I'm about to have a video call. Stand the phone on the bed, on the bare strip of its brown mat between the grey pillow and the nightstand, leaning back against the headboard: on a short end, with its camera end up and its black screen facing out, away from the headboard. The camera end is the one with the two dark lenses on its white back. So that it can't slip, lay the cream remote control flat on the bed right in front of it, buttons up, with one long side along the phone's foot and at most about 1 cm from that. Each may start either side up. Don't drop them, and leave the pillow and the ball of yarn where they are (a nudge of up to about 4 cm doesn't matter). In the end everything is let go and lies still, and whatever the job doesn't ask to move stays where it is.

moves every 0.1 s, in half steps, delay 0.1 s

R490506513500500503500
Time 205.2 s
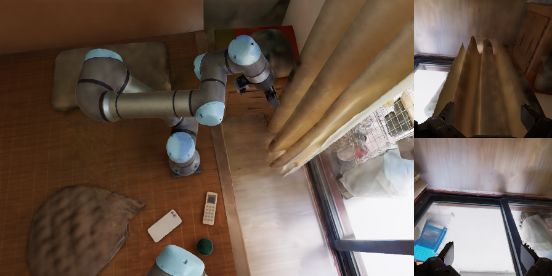C569 R616720167547588511477500597088 L566719372547588510477501597088

R481514524497498505500
R460528549495496510500
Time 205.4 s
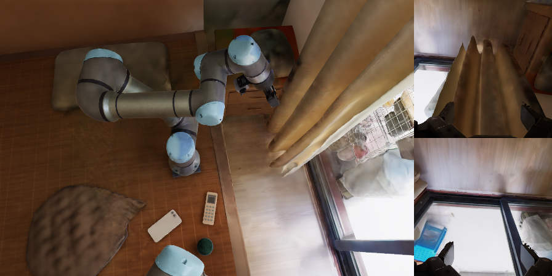C569 R615721168546588511477500597088 L566719372547588510477501597088

R448536560493494514500
R425550585491494518500
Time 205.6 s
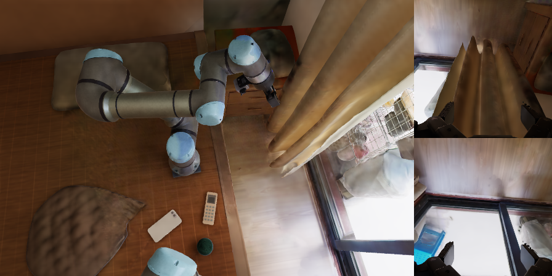C569 R611723172543590510475501597088 L566719372547588510477501597088

R413558595491492521500
R399564604490490522500
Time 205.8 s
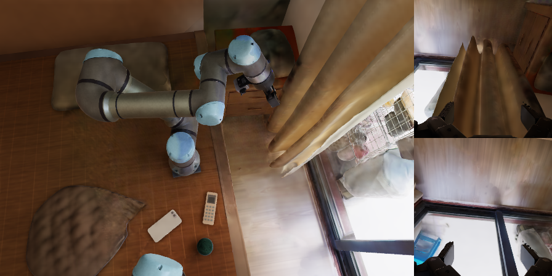C569 R605728179537592508473502596088 L566719372547588510477501597088

R398564599491490521500
R393566596490490519500
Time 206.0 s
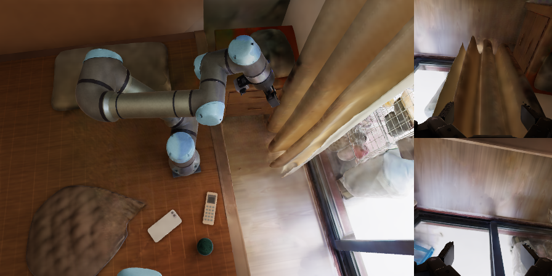C569 R593735191529595506469503595088 L566719372547588510477501597088

R393566593491490518500
R389566589491488518500
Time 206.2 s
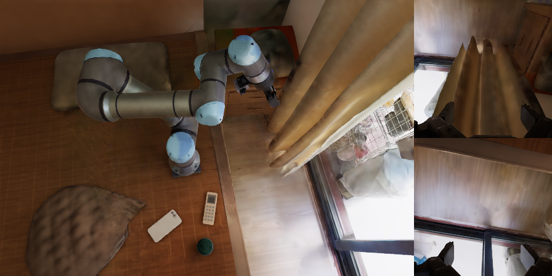C569 R586739197525597505467504594088 L566719372547588510477501597088

R388566587494488518500
R385568584493488516500
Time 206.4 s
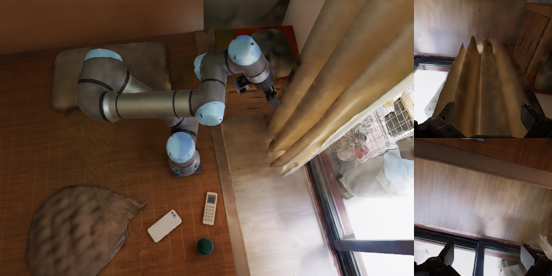C569 R574747207518598503462504592088 L566719372547588510477501597088

R384568583493490516500
R381568580493490516500
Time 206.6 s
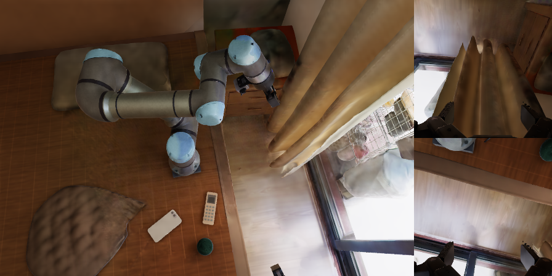C569 R566751213514599502460504591088 L566719372547588510477501597088

R382566577493490516500
R379564574493488514500
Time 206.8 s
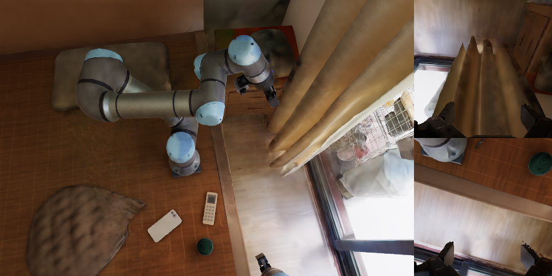C569 R555757220509600500457504590088 L566719372547588510477501597088

R378564572493488514500
R375564569495488512500
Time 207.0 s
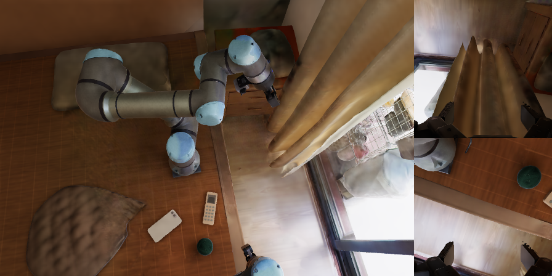C569 R544763227505600498453504588088 L566719372547588510477501597088

R374564568495490512500
R370564563495490510500
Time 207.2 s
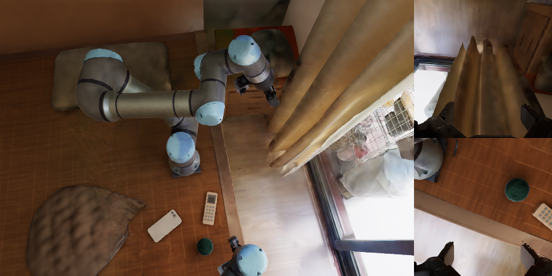C569 R533769233501600497450503586088 L566719372547588510477501597088

R370564560495490510500
R368564557495490510500
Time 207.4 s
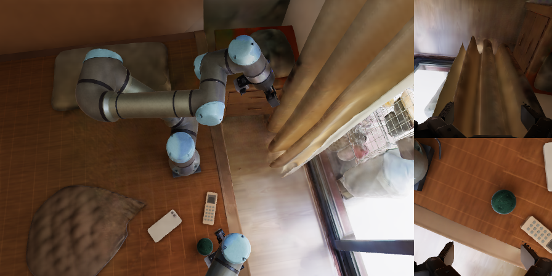C569 R521774239498600495447503585088 L566719372547588510477501597088

R368564554495490510500
R367564553495490507500
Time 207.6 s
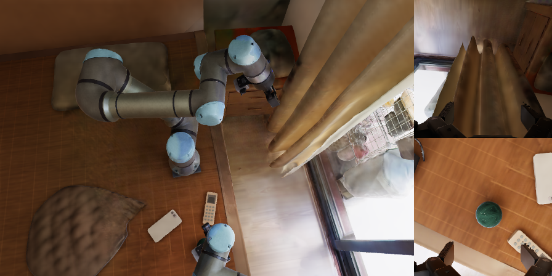C569 R510780244495600494444503583088 L566719372547588510477501597088

R368560554498490507500
R366560556500490506500
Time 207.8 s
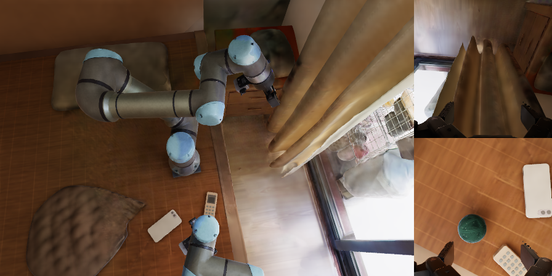C569 R498786249493599492442503581088 L566719372547588510477501597088

R365558554500490506500
R367564550498492504500
